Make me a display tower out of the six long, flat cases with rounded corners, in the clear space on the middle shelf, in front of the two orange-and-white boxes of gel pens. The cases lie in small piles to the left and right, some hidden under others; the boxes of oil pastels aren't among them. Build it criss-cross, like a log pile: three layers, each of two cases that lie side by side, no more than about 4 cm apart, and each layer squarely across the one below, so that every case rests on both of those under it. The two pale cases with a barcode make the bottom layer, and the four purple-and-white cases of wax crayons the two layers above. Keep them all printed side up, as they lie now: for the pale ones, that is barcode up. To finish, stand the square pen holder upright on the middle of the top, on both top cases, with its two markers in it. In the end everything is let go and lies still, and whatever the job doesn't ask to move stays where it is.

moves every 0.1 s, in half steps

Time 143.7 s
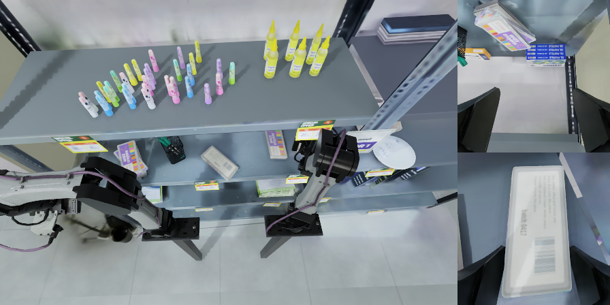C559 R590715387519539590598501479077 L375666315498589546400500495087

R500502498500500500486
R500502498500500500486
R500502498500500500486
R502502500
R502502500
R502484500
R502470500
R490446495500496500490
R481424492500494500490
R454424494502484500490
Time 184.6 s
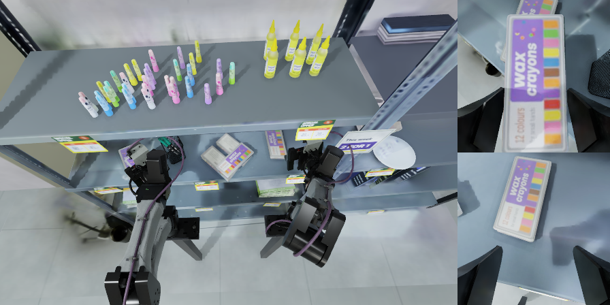C559 R570699362473539588596501529086 L422692340438544565572500569073

L536446441506516505490
L533450447504524504490
L533452455502530504490
L530456461502532504490
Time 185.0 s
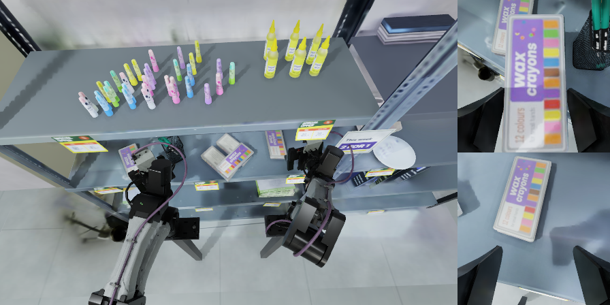C559 R570699362473539588596501529086 L430687334451544575583499555073

L533458467504538504490
L539462476504544504490
L542464480504546502490
L548464487506548501490
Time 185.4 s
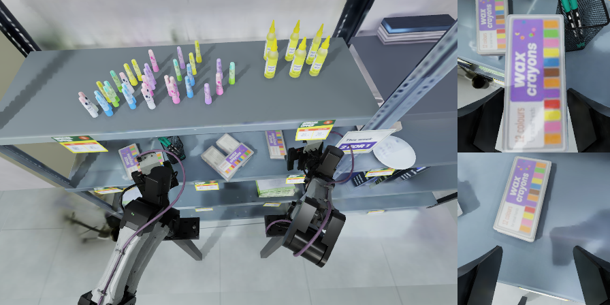C559 R570699362473539588596501529086 L437685331469545584594500534073

L555462493508550499490
L564454506517550496490
L569446515521548492490
L576442525527548489490
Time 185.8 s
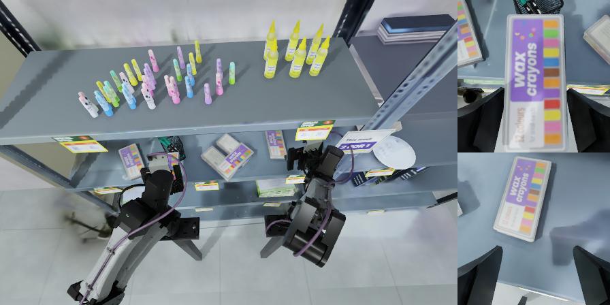C559 R570699362473539588596501529086 L447684331493545589600501508073

L581438536532546485490
L590440549534548485490
L595450555533548489490
L576456548529538491490
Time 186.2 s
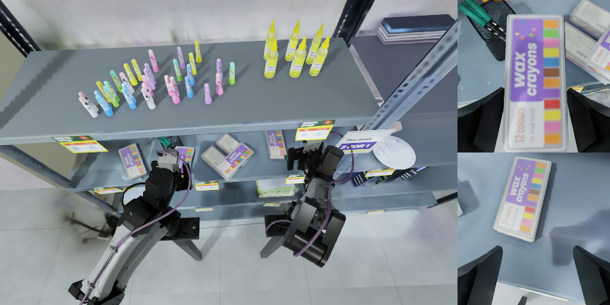C559 R570699362473539588596501529086 L458683336514540591599497486073

L575460554527538493490
L576460562527538493490
L563462554525530494490
L566462561525530494490
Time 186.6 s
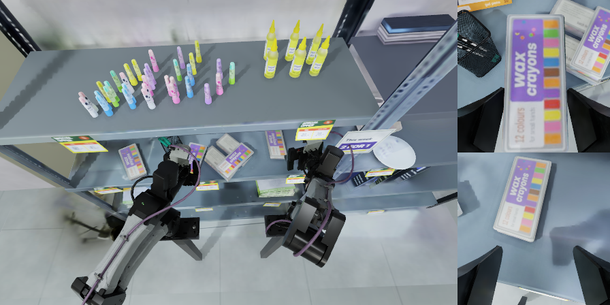C559 R570699362473539588596501529086 L466686342527540588596498472073

L566454569529528493490
L564458581529526491490
L564462587529524493490
L563456593531524491490
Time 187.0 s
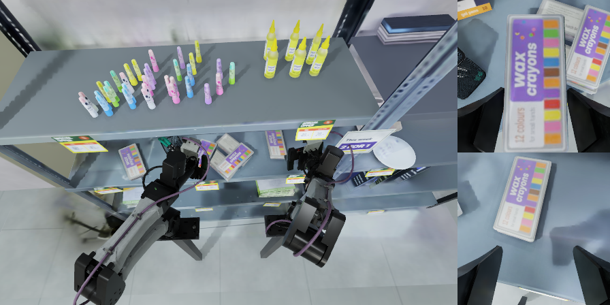C559 R570699362473539588596501529086 L474691351535543583592499462073

L563450599533526491490
L559454600533528491490
L558452602533532491490
L552432585535528489490
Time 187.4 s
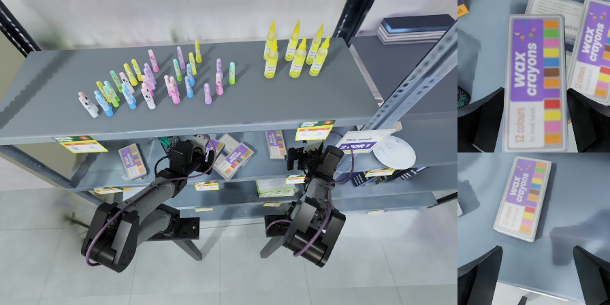C559 R570699362473539588596501529086 L479701360542550576588498452073

L554428588535532489490
L553428592535534489490
L548444587529532493490
L540460568525528492490
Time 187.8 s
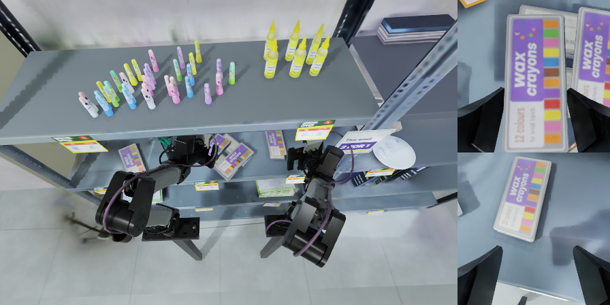C559 R570699362473539588596501529086 L483703368552550570581497442073

L535460556525524492490
L531460551525520492490
L527460549523516492490
L523456548523514492490
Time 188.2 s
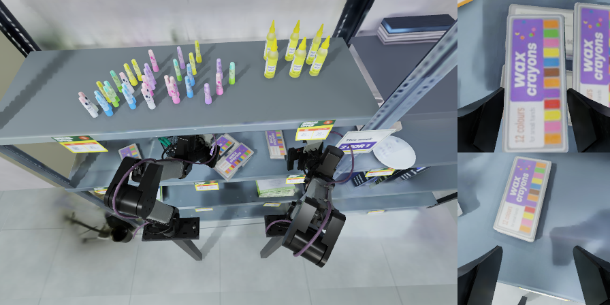C559 R570699362473539588596501529086 L486707370557551565577495436073

L521454548523512492490
L520454546523510494490
L520460544523510494490
L518464540520510496490
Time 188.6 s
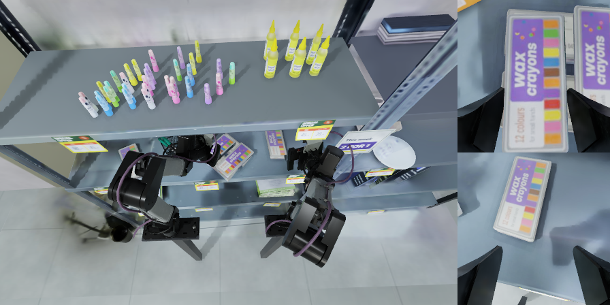C559 R570699362473539588596501529086 L487708372559549564575495434073

L516466538518510496490
L513464533517508496490
L511464531517506496490
L511462529517504496490
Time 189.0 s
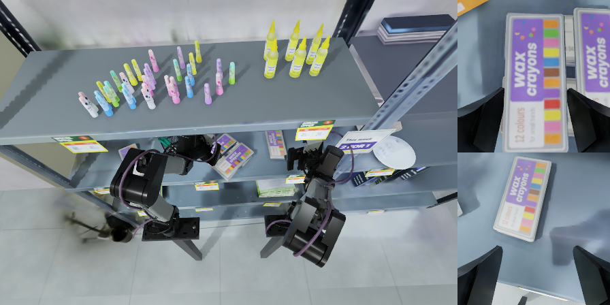C559 R570699362473539588596501529086 L487708373561549563574496432073

L511462529517504496490
L511462529515504495490
L511462529515504495490
L509464527515504495490
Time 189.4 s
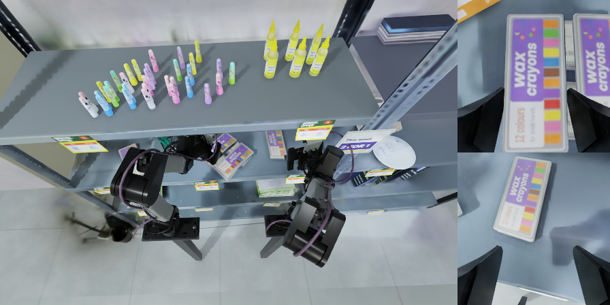C559 R570699362473539588596501529086 L488706375561547563573497432073

L506472519513502495490
L503484510508502497490
L504490504
L502496502
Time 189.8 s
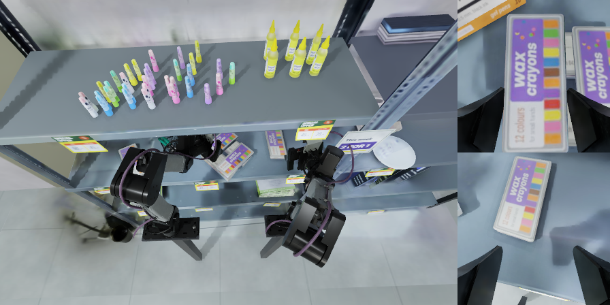C559 R570699362473539588596501529086 L489704376563543565572498431073

hold
hold
hold
hold
L498510500
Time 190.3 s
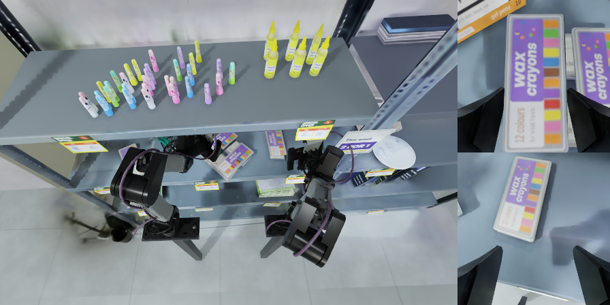C559 R570699362473539588596501529086 L489704376563543565572499431073

L498518498
L498524498
L497526494
L497528492
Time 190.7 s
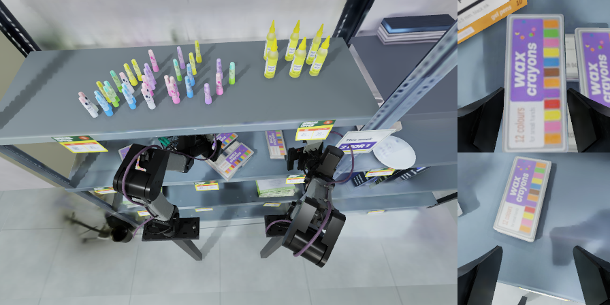C559 R570699362473539588596501529086 L489705378563542565572499431073

L495530489
L495534485
L494534481
L494530479
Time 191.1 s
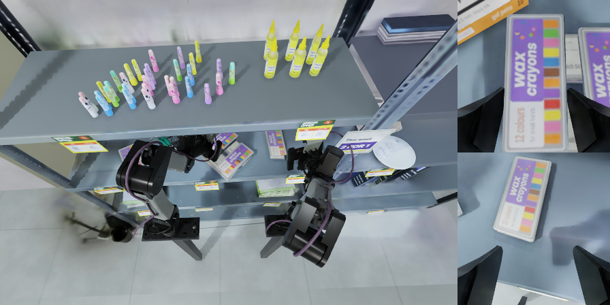C559 R570699362473539588596501529086 L489707379563541566572500431073

L494524479494502501490
L494522479494502501490
L494522479494500503490
L496522482494500503490
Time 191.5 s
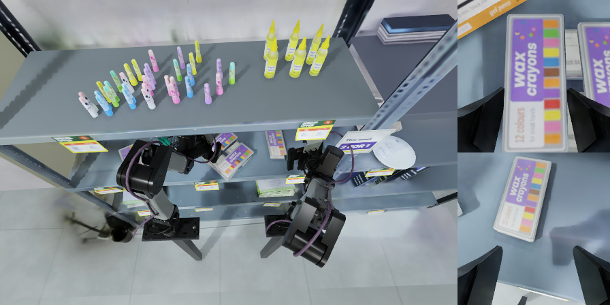C559 R570699362473539588596501529086 L489708377563542565572499430073

L497514488
L499508494
L500506496
L500504498
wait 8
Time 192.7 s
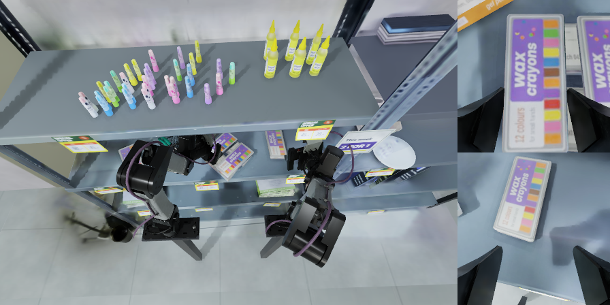C559 R570699362473539588596501529086 L488709376563543564572499430073

hold
hold
hold
hold
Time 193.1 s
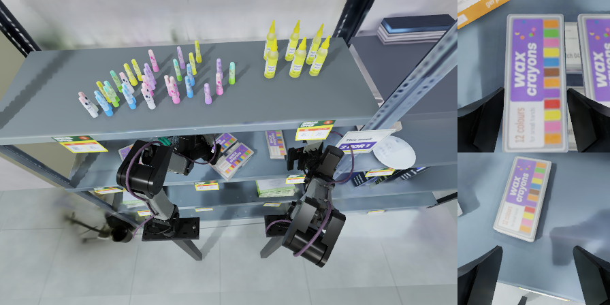C559 R570699362473539588596501529086 L488710376563544564572499430073

hold
L500498502500500500514
L500498502500500500514
L500498502500500498512
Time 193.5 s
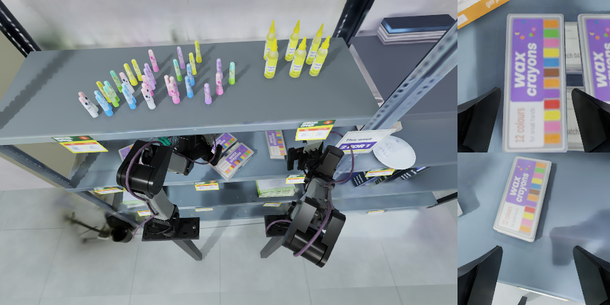C559 R570699362473539588596501529086 L488710376563544564572499430085

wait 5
L497476494
L491454489
L484428482506502501500
L476408480512502501500
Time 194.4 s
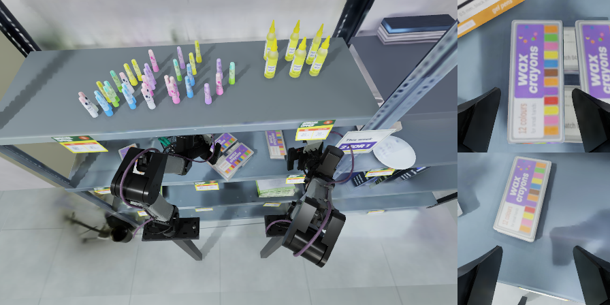C559 R570699362473539588596501529086 L487703375562541566573501431085

L466400475522506504500
L457400470530508505500
L443422466528500505500
L435450462522492502500
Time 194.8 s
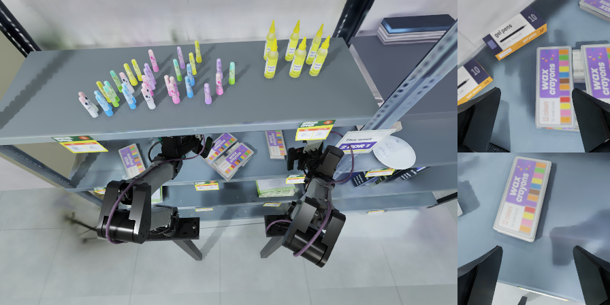C559 R570699362473539588596501529086 L478684375560527575575515435085

L434484455512488501500
L430502453504482496500
L428502457503476492500
L439504462501478492500
